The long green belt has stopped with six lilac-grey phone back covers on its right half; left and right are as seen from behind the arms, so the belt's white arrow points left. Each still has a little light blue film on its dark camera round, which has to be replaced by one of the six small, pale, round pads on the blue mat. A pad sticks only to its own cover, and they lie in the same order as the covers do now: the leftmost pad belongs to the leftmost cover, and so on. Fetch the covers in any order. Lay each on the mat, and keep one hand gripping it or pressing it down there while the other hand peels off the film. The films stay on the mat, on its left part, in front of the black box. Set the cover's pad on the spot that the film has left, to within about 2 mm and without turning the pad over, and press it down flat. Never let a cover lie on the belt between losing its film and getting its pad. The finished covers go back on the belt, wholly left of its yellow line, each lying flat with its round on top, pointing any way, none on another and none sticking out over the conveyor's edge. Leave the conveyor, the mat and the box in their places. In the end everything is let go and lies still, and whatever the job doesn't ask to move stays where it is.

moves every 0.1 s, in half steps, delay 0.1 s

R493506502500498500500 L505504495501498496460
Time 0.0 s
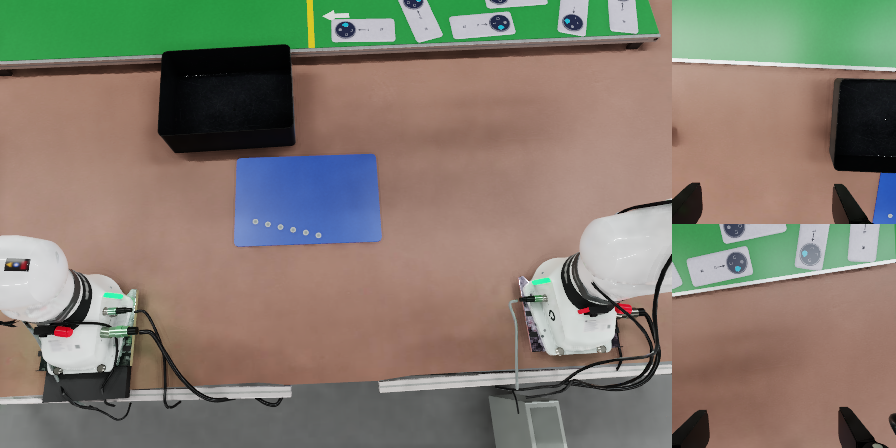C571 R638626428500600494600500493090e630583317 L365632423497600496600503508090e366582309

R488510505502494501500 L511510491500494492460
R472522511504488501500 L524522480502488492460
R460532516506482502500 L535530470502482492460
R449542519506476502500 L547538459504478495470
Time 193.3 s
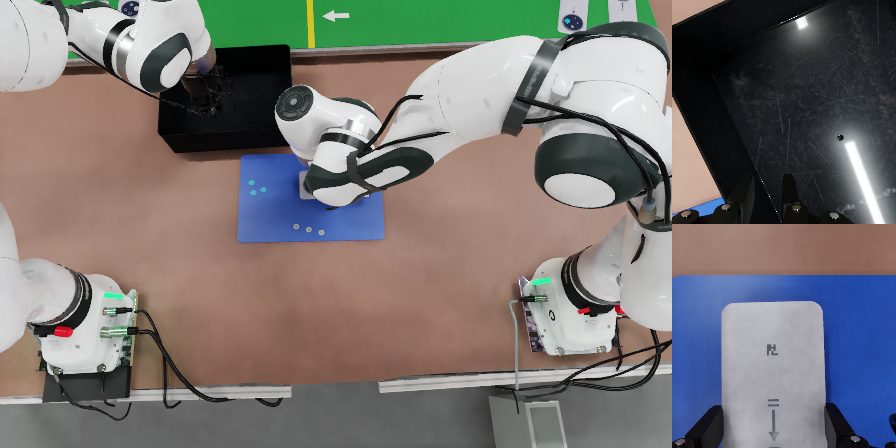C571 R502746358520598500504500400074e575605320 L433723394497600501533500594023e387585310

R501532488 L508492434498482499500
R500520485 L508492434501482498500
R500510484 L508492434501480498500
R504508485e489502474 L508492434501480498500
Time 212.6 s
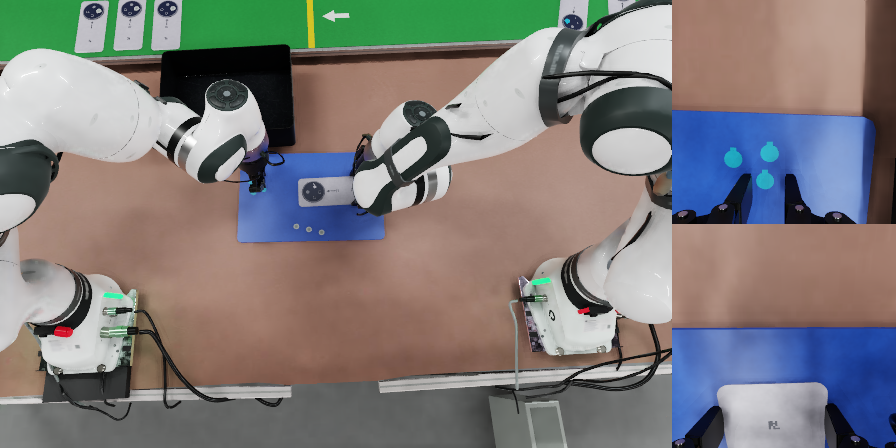C571 R513753358472596499504500400074e586599327 L457749363500600501496499600026e406593307

R502506501 L527462447
R502506501 L531464434
R502506501 L531468428
R502506501 L528470429
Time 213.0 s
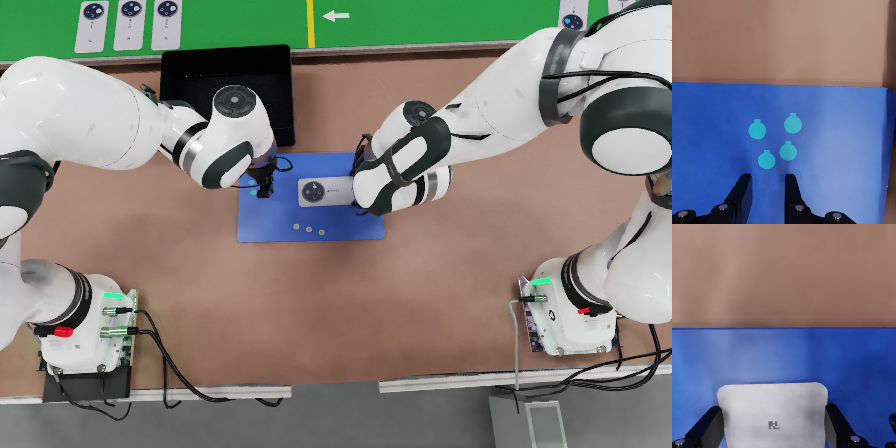C571 R513753358472596499504500400074e586599327 L463747357502600501496500600026e406592305

R502506501 L526472430
R502506501 L523472432
R502506501 L523472432
R502506501 L525472432
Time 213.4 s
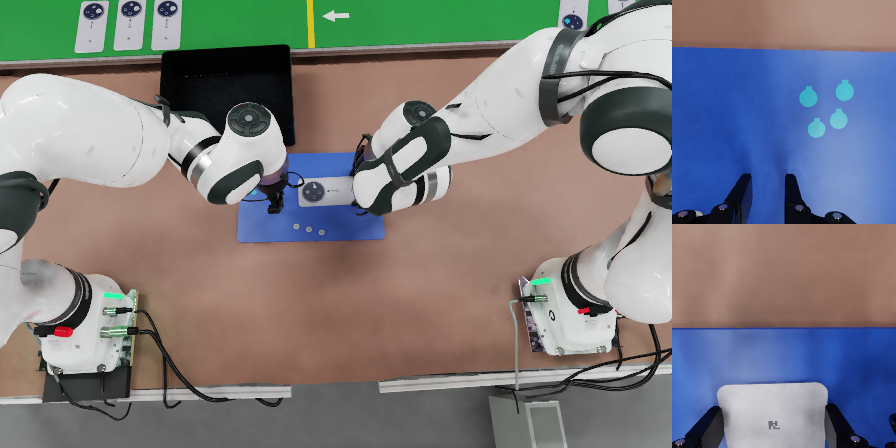C571 R513753358472596499504500400074e586599327 L469746348502600500496500600026e407592301

R502506501 L527472433
R502506501 L526472437
R502506501 L516474450
R502506501 L511480460
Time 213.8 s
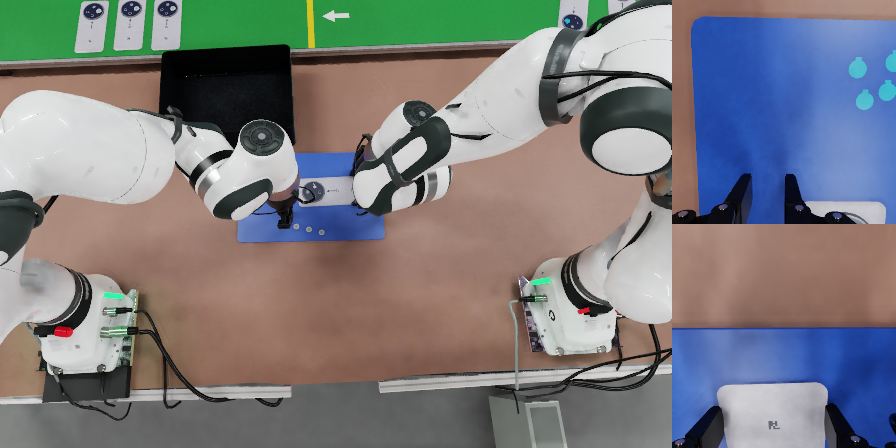C571 R513753358472596499504500400074e586599327 L475745339502600500496500600026e408591298

R502506501 L507484467
R502506501 L505486468
R502506501 L503488474
R502506501 L500494479
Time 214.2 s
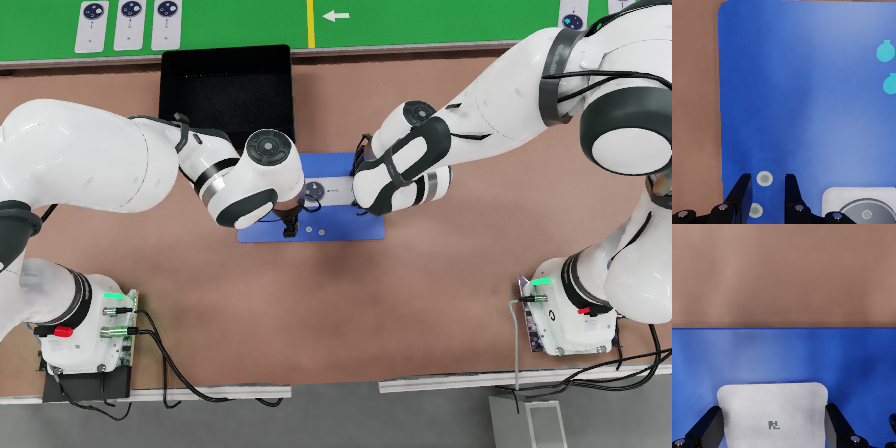C571 R513753358472596499504500400074e586599327 L478745335502600500496500600026e408591297

R502506501 L496500486e505500481
R502506501 L494506490e510504480
R502506501 L494508492
R502506501 L494512492
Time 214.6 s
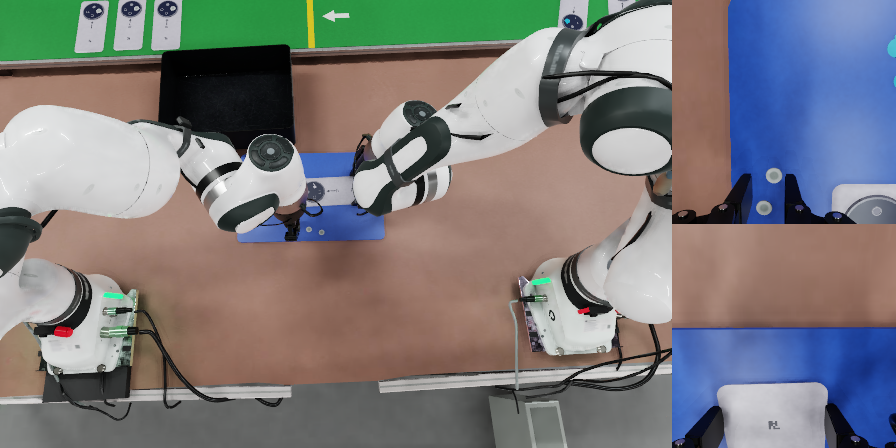C571 R513753358472596499504500400074e586599327 L478745333502600500497500600026e408592295

R502506501 L495512495
R502506501 L498508499
R502506501
R502506501
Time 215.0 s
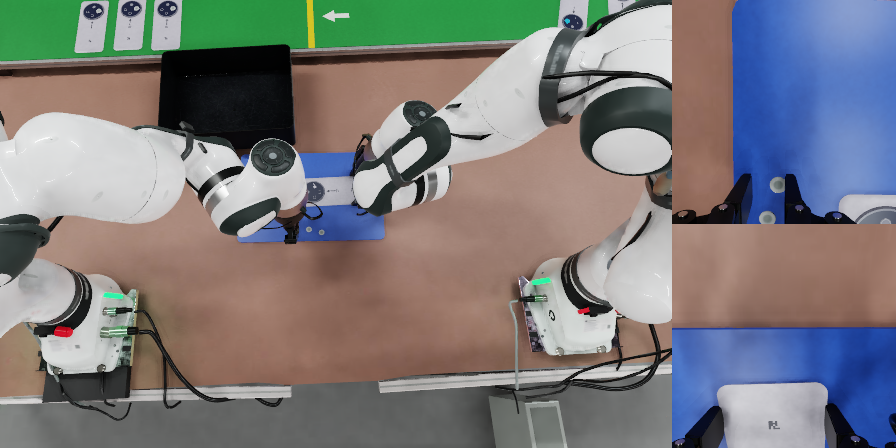C571 R513753358472596499504500400074e586599327 L477747332500600500496500600026e410593295

R502506501
R502506501 L501496498
R502506501 L501496498
R502506501
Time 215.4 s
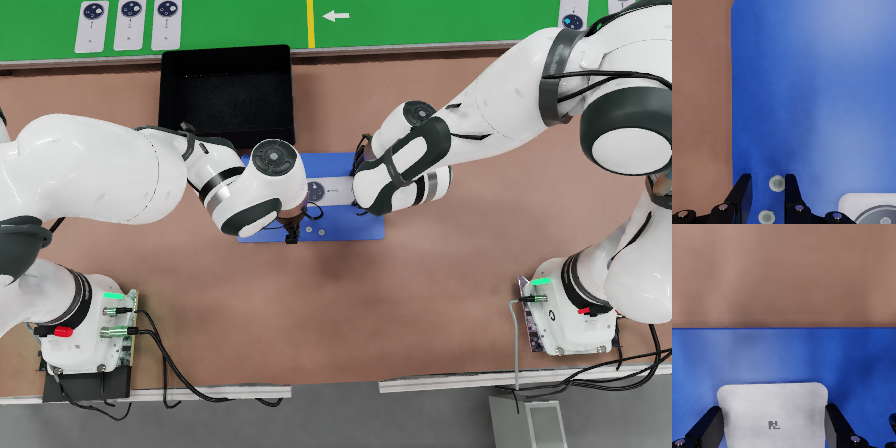C571 R513753358472596499504500400074e586599327 L478747332500600500496500600026e410593294

R502506501
R502506501
R502506501
R502506501
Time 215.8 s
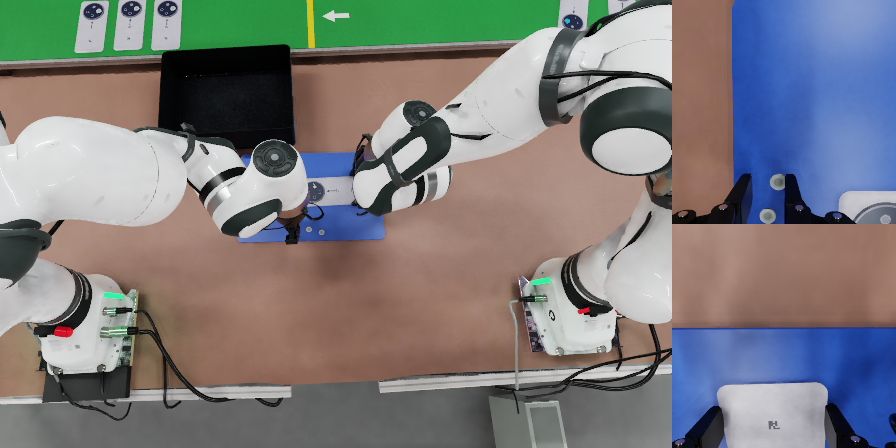C571 R513753358472596499504500400074e586599327 L478747332500600500496500600026e410593294

R502506501
R502506501
R502506501
R502506501 L501504504
R502506501 L504508509
R502506501 L504512514
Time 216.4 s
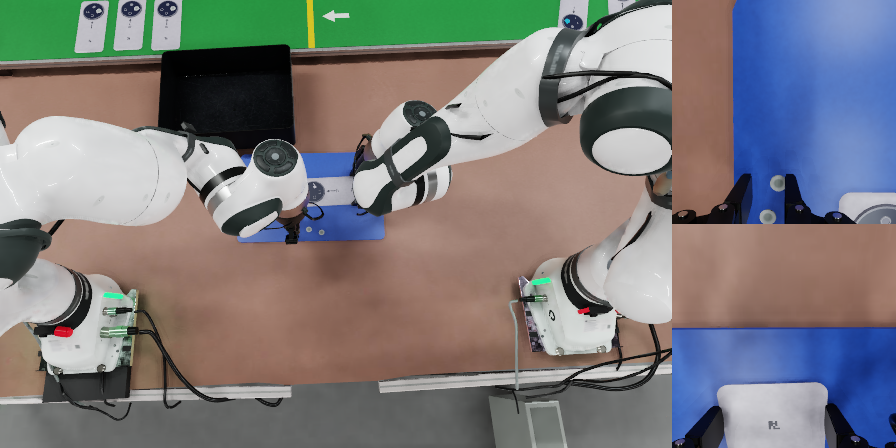C571 R513753358472596499504500400074e586599327 L478747332500600500496500600026e411593294

R502506501 L504512514
R502506501 L503514513
R502506501 L502514509
R502506501 L502514507
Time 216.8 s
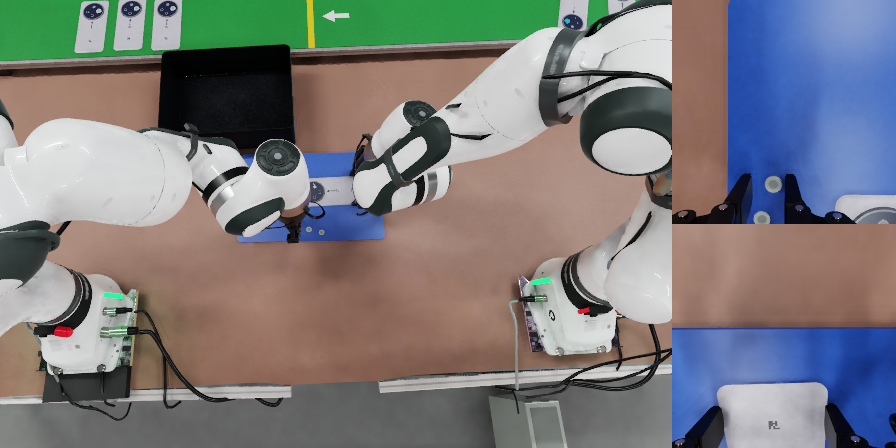C571 R513753358472596499504500400074e586599327 L478748333499600500495500600026e412594294

R502506501 L503512505
R502506501 L503510505
R502506501 L503508503e509506496
R502506501 L503508503e507506496
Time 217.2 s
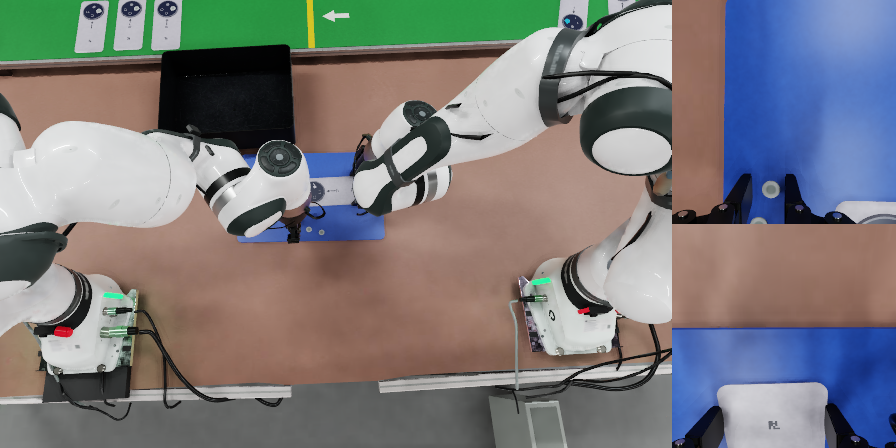C571 R513753358472596499504500400074e586599327 L478750333499600500494500600026e413595293

R502506501 L503506503
R502506501 L503504505
R502506501 L503502505
R502506501 L502502507
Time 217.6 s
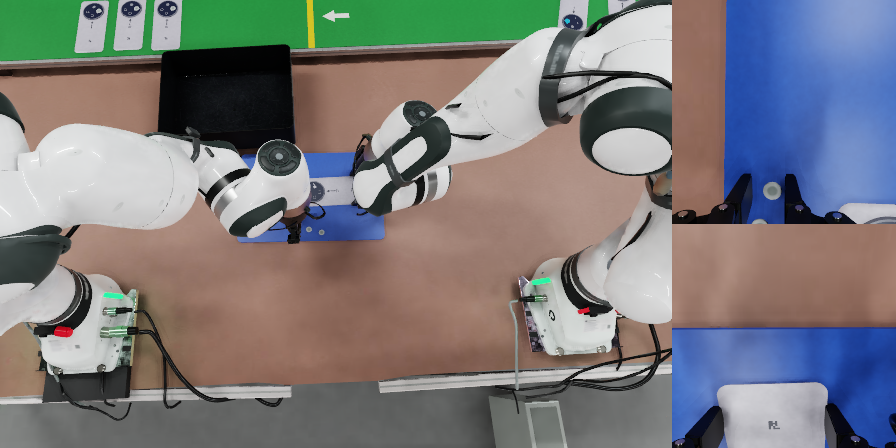C571 R513753358472596499504500400074e586599327 L478750333499600499494501600026e414595293

R502506501 L501502504
R502506501 L501502504
R502506501
R502506501
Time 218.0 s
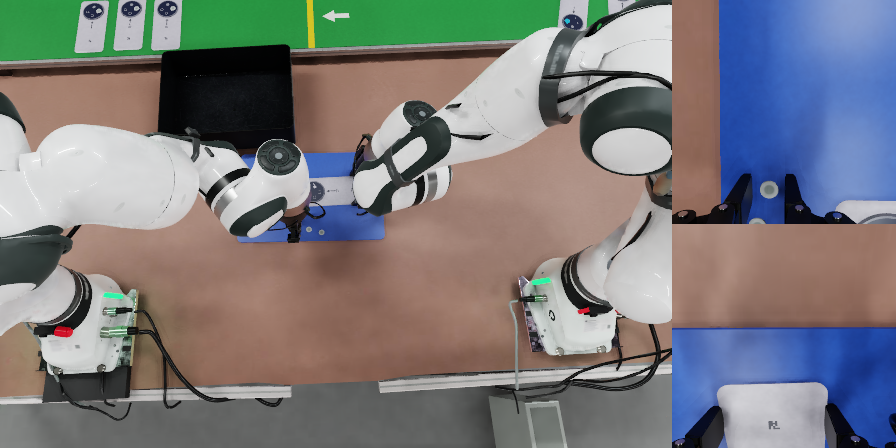C571 R513753358472596499504500400074e586599327 L478750334499600500496500600026e414595293

R502506501
R502506501
R502506501
R502506501
R502506501
R502506501
R502506501 L498500499500500500478
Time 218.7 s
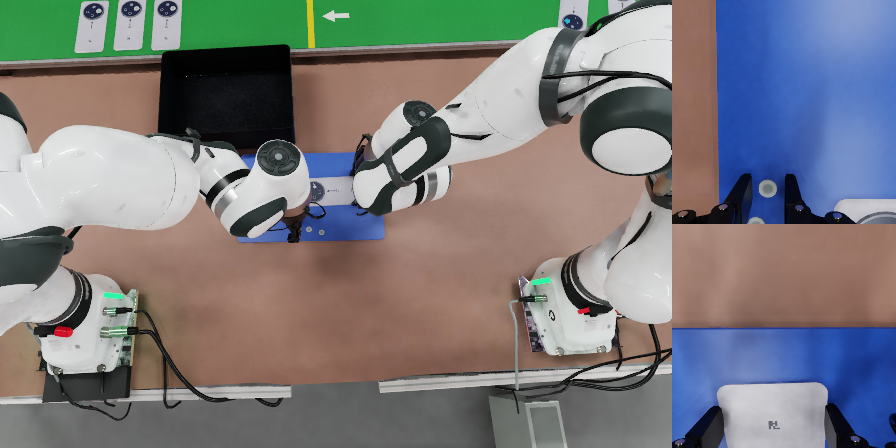C571 R513753358472596499504500400074e586599327 L478751334500600500496500600026e414595293

R502506501 L498500499500500500478
R502506501 L498500499500500500479
R502506501 L496500499500500500493
R502506501 L496500499500500500493
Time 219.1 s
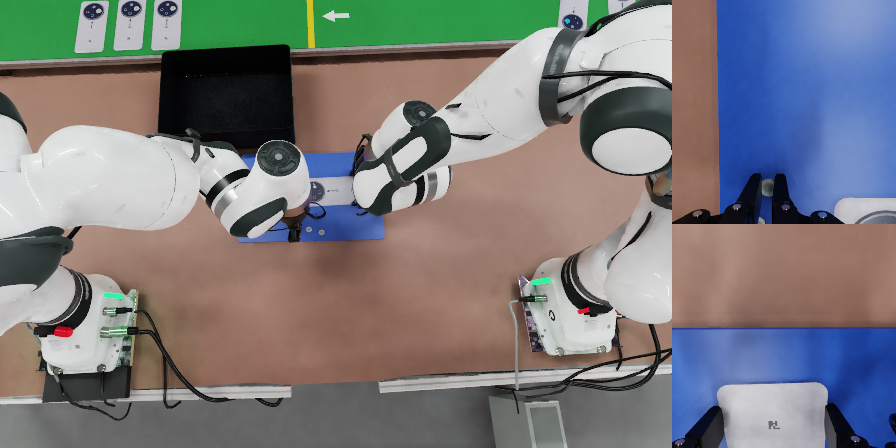C571 R513753358472596499504500400074e586599327 L479750334500600500496500600012e414595293

R502506501 L496500499500500500493
R502506501
R502506501
R502506501
R502506501
R502506501 L496496499
R502506501 L498492499
R502506501 L499474504
R502506501 L500456506
R502506501 L509452526
R502506501 L518450538
R502506501 L525454553
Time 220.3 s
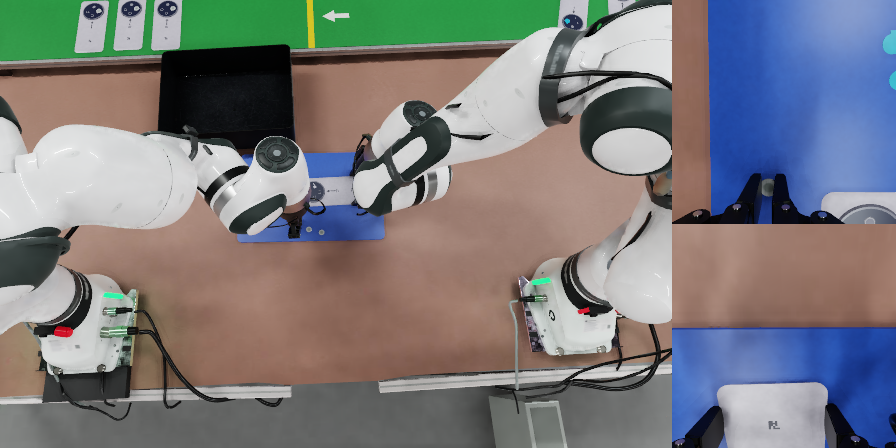C571 R513753358472596499504500400074e586599327 L479748337501600501495499600012e414595293

R502506501 L530460563
R502506501 L532466571
R502506501 L533474576
R502506501 L534480578498504506490
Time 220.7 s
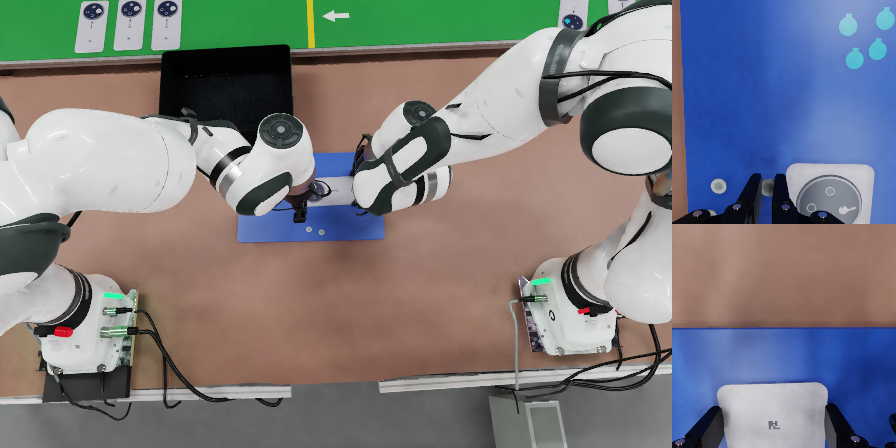C571 R513753358472596499504500400074e586599327 L483744344502600500494500600012e413595295

R502506501 L533488576498504506490
R502506501 L529494560500504506490
R502506501 L525502551500502506490
R502506501 L522508539500502506490
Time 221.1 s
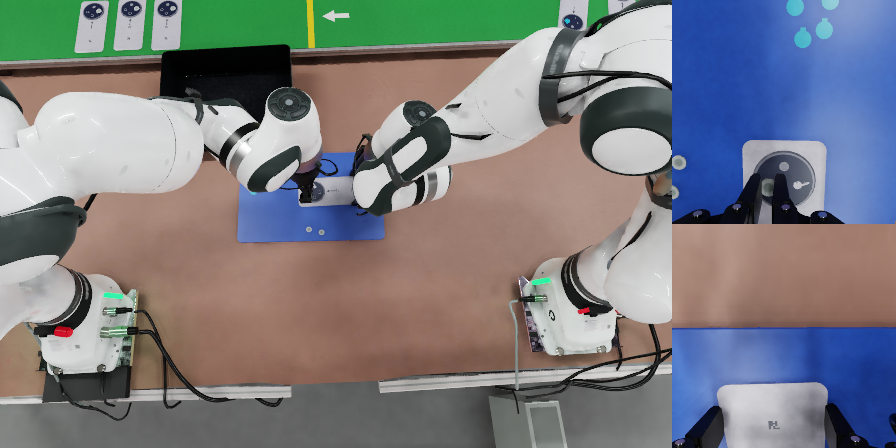C571 R513753358472596499504500400074e586599327 L486741354502600500495500600012e415597298

R502506501 L519510535498502506490
R502506501 L517508528498504506490
R502506501 L515510521
R502506501 L515512515
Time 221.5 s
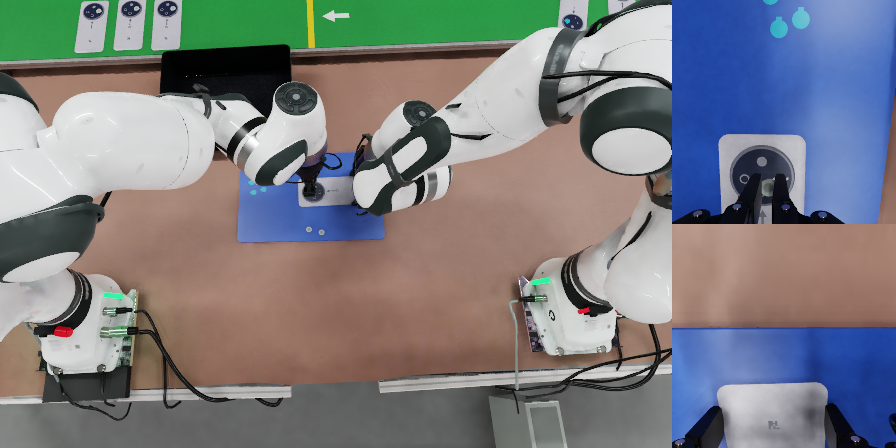C571 R513753358472596499504500400074e586599327 L487743358501600501495499600012e418599299

R502506501 L514514510
R502506501 L512512508
R502506501 L513512506
R502506501 L513510506
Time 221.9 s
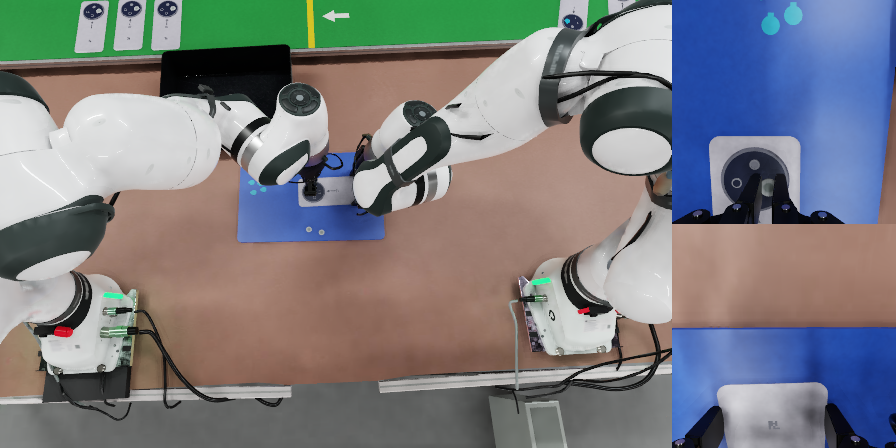C571 R513753358472596499504500400074e586599327 L488745359500600502496498600012e420601300

R502506501 L513506504
R502506501 L513502504
R502506501 L515500504
R502506501 L515498504
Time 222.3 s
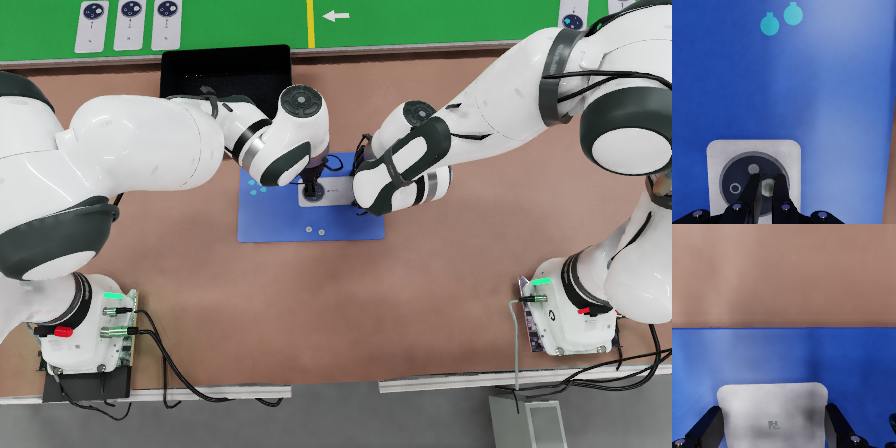C571 R513753358472596499504500400074e586599327 L487747359499600501496499600012e421601300

R502506501 L515498506
R502506501 L511500505
R502506501 L505500504
R502506501
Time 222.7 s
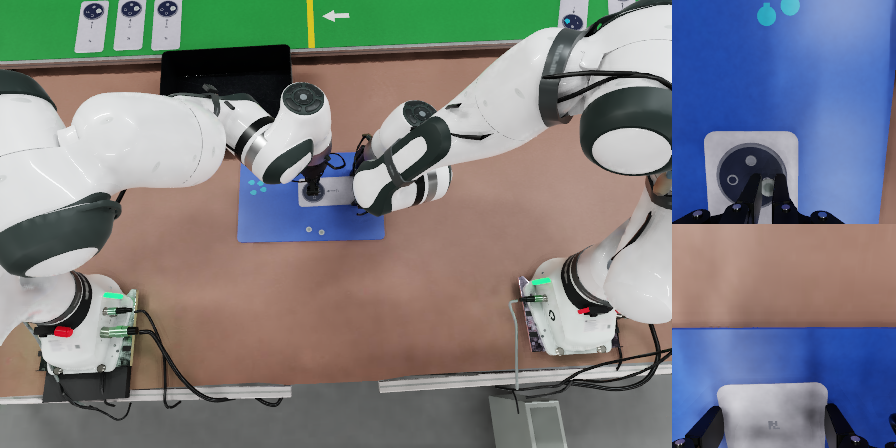C571 R513753358472596499504500400074e586599327 L489746360500600501496499600012e421602301

R502506501
R502506501
R502506501
R502506501
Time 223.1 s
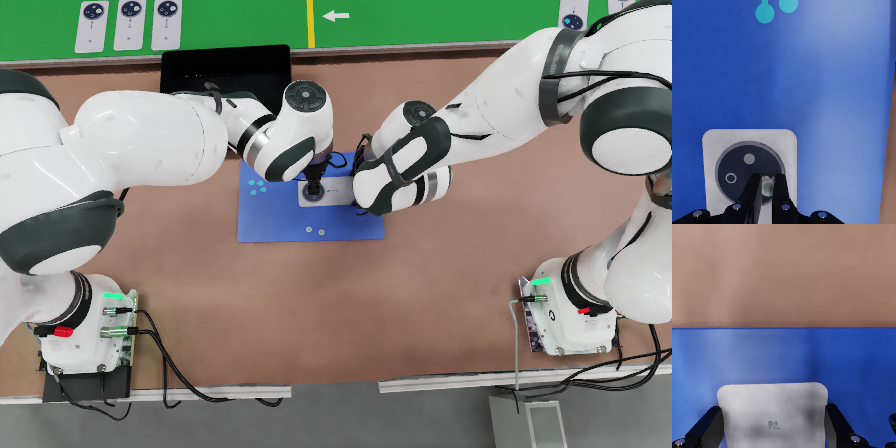C571 R513753358472596499504500400074e586599327 L489747360500600500496500600012e421602302

R502506501
R502506501
R502506501 L496504499
R502506501 L494510498
R502506501 L494512498
R502506501 L494512498
R502506501 L496512499
R502506501 L498510499
R502506501 L500508500
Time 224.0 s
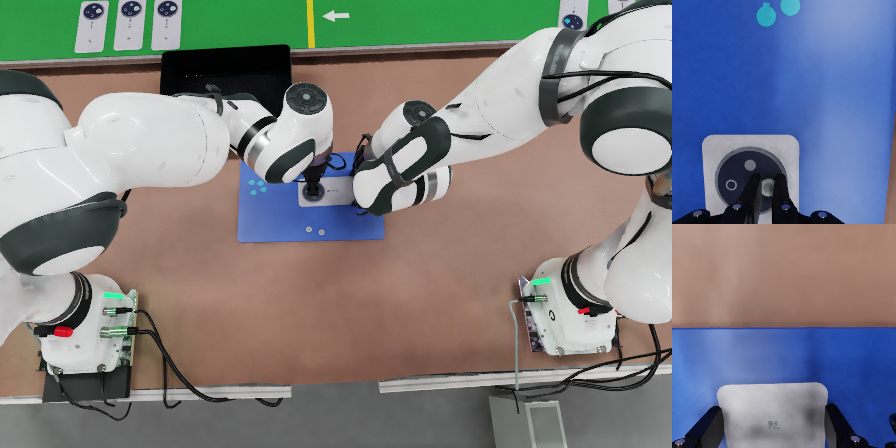C571 R513753358472596499504500400074e586599327 L489748359499600500496500600012e422603302

R502506501 L501508502
R502506501 L501506502
R502506501 L501506502
R502506501 L501508502
R502506501 L501508502
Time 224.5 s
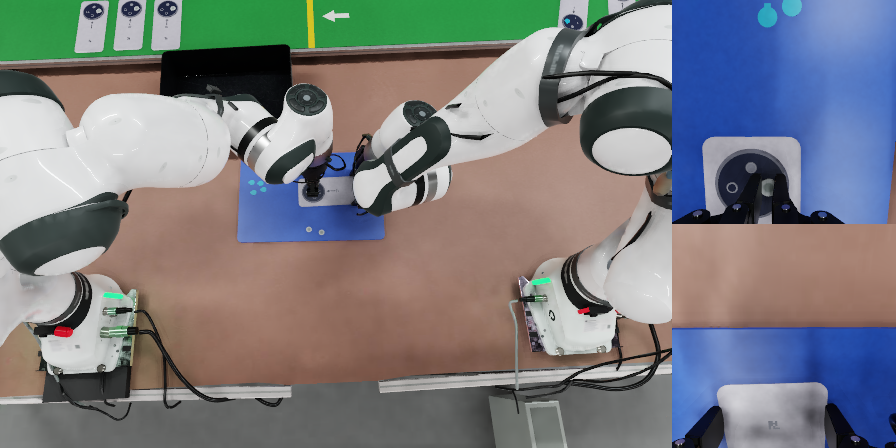C571 R513753358472596499504500400074e586599327 L488748359498600499496500600012e422603302

R502506501 L501508502
R502506501 L499508502
R502506501 L498506499
R502506501
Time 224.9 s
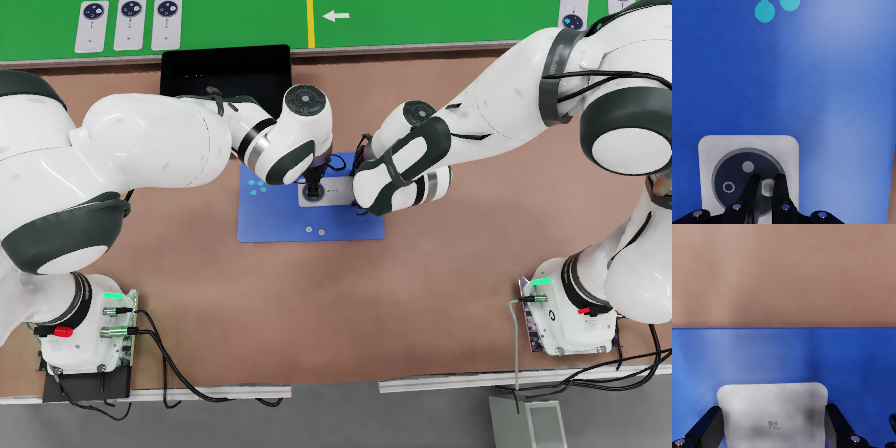C571 R513753358472596499504500400074e586599327 L489749360500600500496500600012e422604302

R502506501
R502506501
R502506501
R502506501
R502506501
R502506501
R502506501
R502506501
R502506501
R502506501
R502506501 L498500499500498500516
R502506501 L498500499500498500516
R502506501 L498498499500498500516
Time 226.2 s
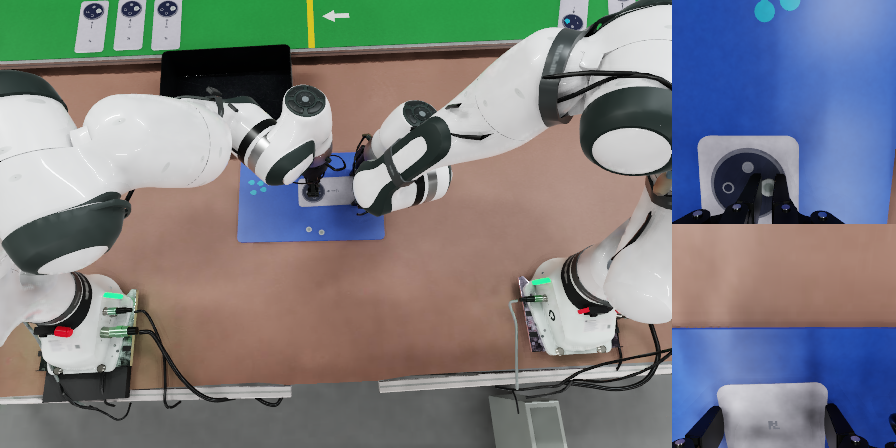C571 R513753358472596499504500400074e586599327 L489749360500600500496500600017e422604302

R502506501 L498498499500500500506
R502506501 L498496501
R502506501 L498494501
R502506501 L498488501
R502506501 L498484501
R502506501 L498480501
R502506501 L498476501
R502506501 L498476501
R502506501 L498476501
R502506501 L498476501
R502506501 L498476501
R502506501 L496476499
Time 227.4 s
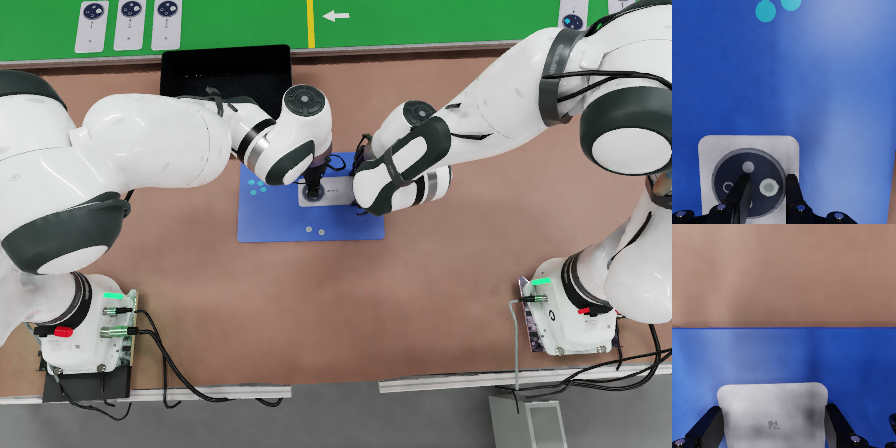C571 R513753358472596499504500400074e586599327 L489749360500600500496500600028e422603302

R502506501 L495482495
R502506501 L494488492
R502506501 L491496493
R502506501 L493500496
